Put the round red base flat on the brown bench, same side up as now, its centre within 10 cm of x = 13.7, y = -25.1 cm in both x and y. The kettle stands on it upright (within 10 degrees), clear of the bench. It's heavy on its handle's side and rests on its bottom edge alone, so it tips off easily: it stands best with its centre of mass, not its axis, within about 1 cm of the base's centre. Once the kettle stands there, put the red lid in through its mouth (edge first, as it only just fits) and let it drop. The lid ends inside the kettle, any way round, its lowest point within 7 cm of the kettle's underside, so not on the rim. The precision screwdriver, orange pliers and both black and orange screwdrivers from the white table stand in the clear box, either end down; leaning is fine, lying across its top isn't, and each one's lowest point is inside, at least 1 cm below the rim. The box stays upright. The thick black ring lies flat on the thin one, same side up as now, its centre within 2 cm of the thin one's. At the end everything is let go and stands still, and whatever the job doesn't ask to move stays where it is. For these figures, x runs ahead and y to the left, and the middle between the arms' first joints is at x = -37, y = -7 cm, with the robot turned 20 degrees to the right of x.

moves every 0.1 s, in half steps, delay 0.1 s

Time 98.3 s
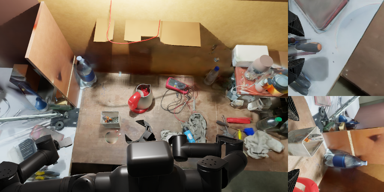C570 R481803318425534557561501579095e613758274 L361849276476596488547501412048e377717238

L498512500
L496512500
L498514496500502502500
L498510498
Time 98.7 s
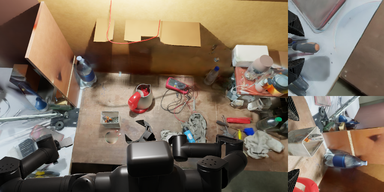C570 R481803318425534557561501579095e613758274 L361852277476596488547500411048e377717242

L500504496
hold
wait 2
L498526498498502500500
L496550498498504500500
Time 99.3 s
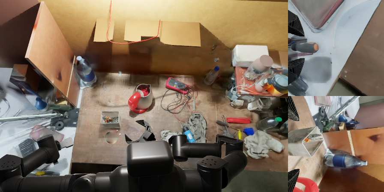C570 R481803318425534557561501579095e613758274 L361854276476596488546500411048e378717245

L493542495
L493528489
L497512496500500500460
L498504500500500500460
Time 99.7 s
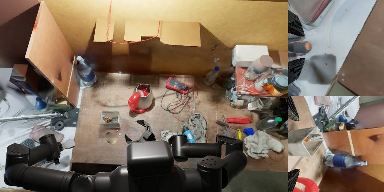C570 R481803318425534557561501579095e613758274 L361861276475596487544500410044e379719256

L500500502500500500461
L500500502500500500474
L500500502500500500474
L500500502500500500474
